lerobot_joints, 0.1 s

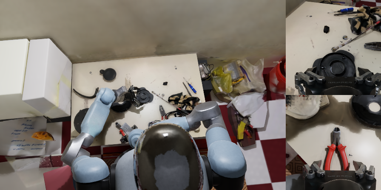R joints -15 79 -75 99 98 -25 67, 248 141 21, 26 24 -93, 68 -74 0, 81. L joints 37 -66 5 -69 3 11 53, 480 24 19, 18 -70 -69, -97 -25 0, 104. Camera 23 41 1329, 33 -1 -94, -8 -100 -2
{"right_j1.pos": -15.2, "right_j2.pos": 78.8, "right_j3.pos": -75.0, "right_j4.pos": 99.1, "right_j5.pos": 98.2, "right_j6.pos": -25.2, "right_j7.pos": 66.8, "right_grip.pos": 78, "left_j1.pos": 37.4, "left_j2.pos": -66.0, "left_j3.pos": 5.3, "left_j4.pos": -68.9, "left_j5.pos": 3.5, "left_j6.pos": 11.3, "left_j7.pos": 52.7, "left_grip.pos": 100}

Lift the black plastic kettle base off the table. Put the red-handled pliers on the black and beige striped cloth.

{"right_j1.pos": -14.0, "right_j2.pos": 79.4, "right_j3.pos": -76.6, "right_j4.pos": 98.4, "right_j5.pos": 98.8, "right_j6.pos": -23.7, "right_j7.pos": 65.9, "right_grip.pos": 77, "left_j1.pos": 37.3, "left_j2.pos": -66.4, "left_j3.pos": 5.4, "left_j4.pos": -68.2, "left_j5.pos": 3.7, "left_j6.pos": 11.0, "left_j7.pos": 52.4, "left_grip.pos": 100}
